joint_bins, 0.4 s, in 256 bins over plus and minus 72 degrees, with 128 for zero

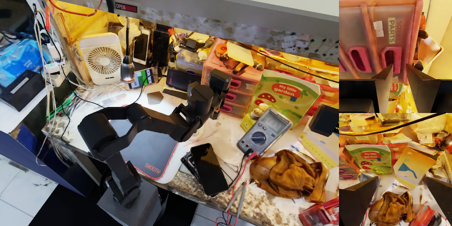R joints 1 68 74 -45 0 -1, 348 -225 280, 77 1 -63, 2 -100 1, 86. L joints -24 89 35 51 -16 -90, 423 93 191, 99 -14 -6, 6 -2 100, 23. Camera -95 4 720, 50 30 -81, 49 -87 -2

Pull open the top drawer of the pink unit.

128 128 128 128 128 128 254 128 131 130 129 128 128 69
